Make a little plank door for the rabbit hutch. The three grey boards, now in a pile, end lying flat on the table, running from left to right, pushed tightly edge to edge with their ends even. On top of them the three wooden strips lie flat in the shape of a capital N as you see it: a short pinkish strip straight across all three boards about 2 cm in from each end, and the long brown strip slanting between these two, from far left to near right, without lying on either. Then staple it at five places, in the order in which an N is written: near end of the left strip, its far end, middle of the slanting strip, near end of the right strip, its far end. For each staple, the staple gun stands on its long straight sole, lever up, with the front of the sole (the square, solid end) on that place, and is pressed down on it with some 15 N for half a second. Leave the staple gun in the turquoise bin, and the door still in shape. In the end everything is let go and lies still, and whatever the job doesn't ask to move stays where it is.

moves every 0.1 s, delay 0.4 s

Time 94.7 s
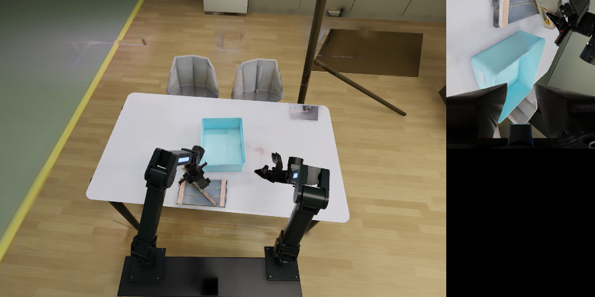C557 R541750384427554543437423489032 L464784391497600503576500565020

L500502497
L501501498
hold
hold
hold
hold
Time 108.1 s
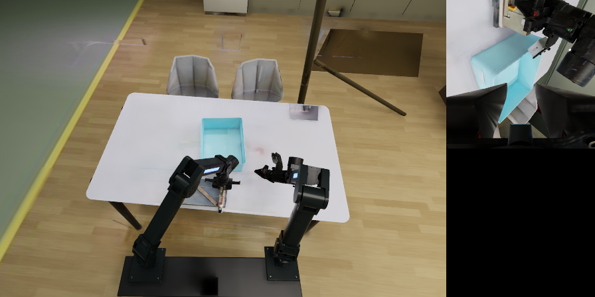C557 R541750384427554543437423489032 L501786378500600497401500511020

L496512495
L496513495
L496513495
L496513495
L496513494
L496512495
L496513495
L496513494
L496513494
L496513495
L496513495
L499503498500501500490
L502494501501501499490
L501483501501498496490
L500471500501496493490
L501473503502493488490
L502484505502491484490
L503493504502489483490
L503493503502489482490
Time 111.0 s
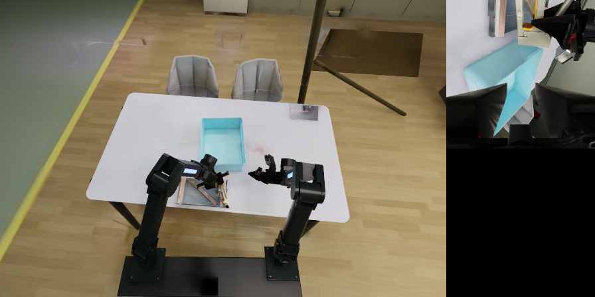C557 R533755383425553538438423486032 L499775379544589512413546479020

R483512501500498499500 L509487506503497488490
R489507502 L509488505503499491490
R492506501501499500500 L509489504503500493490
R492506501 L508490503503501494490
R492507500500499500500 L508490502503502494490
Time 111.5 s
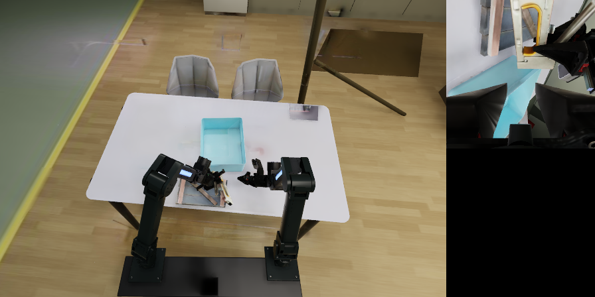C557 R521764382422553532440423481032 L499774380555581518423558472020

R493505501 L508491502503502495490
R494505501500499499500 L508490503503502495490
R494505501 L506492503502502496490
R494506500 L504496501501501497490
R496504500500499500500 L502499500
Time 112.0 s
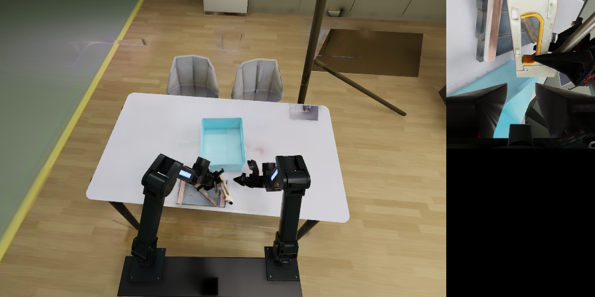C557 R516767382421553531440422479032 L500773381558579520426561471020

R498502500
hold
hold
hold
hold
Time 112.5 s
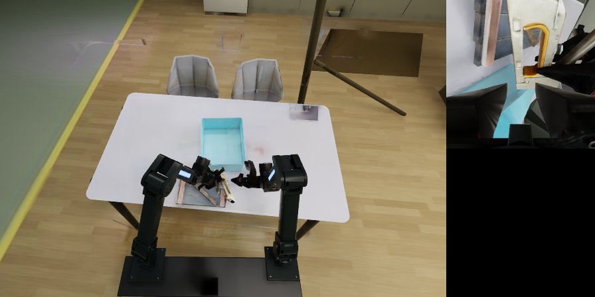C557 R514768382421553530440423478032 L501771382561576521428564474020

hold
R494506498
R488512496499499499500
R486514496
R489511498
R492509500
R495506501
R497505500
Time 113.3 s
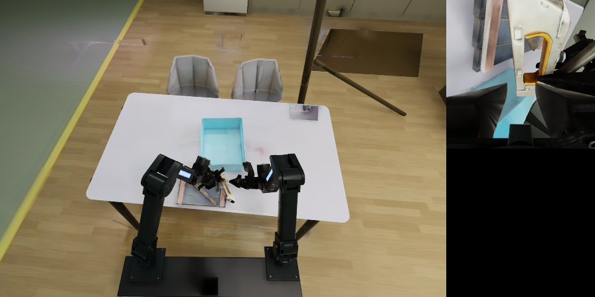C557 R510772380420554527441423478032 L501771382561576521428565473020

R496505500
R495506499
R495506499
R496506499
R498504500
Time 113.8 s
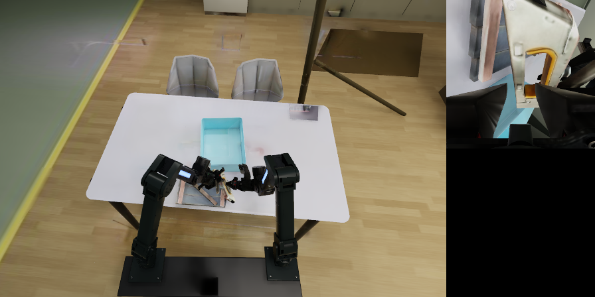C557 R507775380420554528440423478032 L501771382561576521428565473020

R500502501
hold
R501501501500501500468
R501501501500501500468
R501501501500501500482
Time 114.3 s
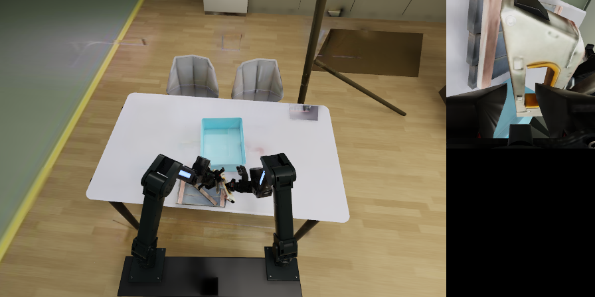C557 R505777379420554528440423478032 L501771382561576521428565473020

R500500500500500500487
R500500500500500500487
R500500500500500500487
hold
hold
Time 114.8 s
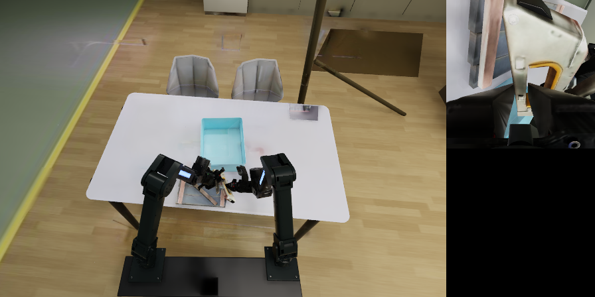C557 R505777379421554529440423478014 L501771382561576521428565473020

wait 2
L500500500500500501523
L500500500500500501523
L499500500500500501518
R496493501502498503490 L496504499
R496492502503498504490 L495505499
R496492502503498503490 L495505499
R496493501502498503490 L490496497
R498496500 L484487495
